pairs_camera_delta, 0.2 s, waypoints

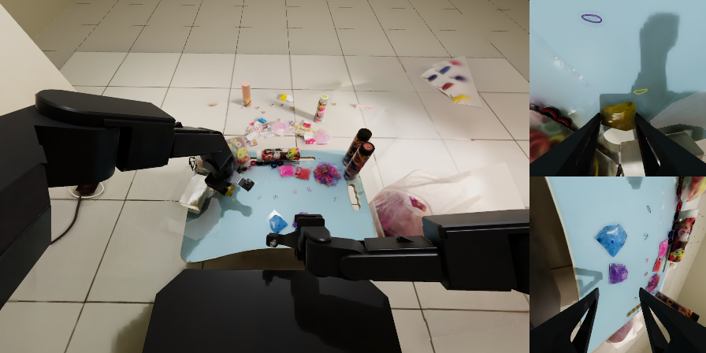R 107 143 595, -3 -7 100, 0 -100 -7, 59. L -126 35 718, 2 53 85, -48 75 -45, 50. Base. Camera 646, 1 -52 -86

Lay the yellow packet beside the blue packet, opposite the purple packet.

R: position x=+0 y=+0 z=+0 rotation rx=+0.0 ry=-0.1 rz=+0.0 grip=+1 | L: position x=+0 y=+4 z=+0 rotation rx=-0.1 ry=+0.1 rz=-0.1 grip=-3
